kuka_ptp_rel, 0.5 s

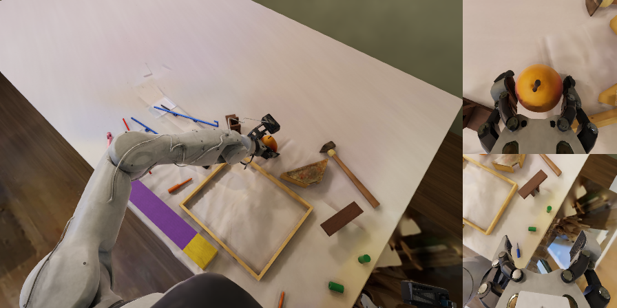R joints -52 -4 76 -130 2 13 60, 413 -253 217, 62 35 -70, 50 -87 0, 120. L joints -5 -53 28 -65 -18 8 -11, 674 255 24, 74 -20 -65, -26 -97 0, 87. Camera 177 17 868, 38 33 -86, 66 -75 0

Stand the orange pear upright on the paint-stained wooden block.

L: PTP_REL {A1 -6.36, A2 -4.49, A3 -3.07, A4 -4.12, A5 -2.16, A6 8.34, A7 -6.59}
L: GRIP(47.0)
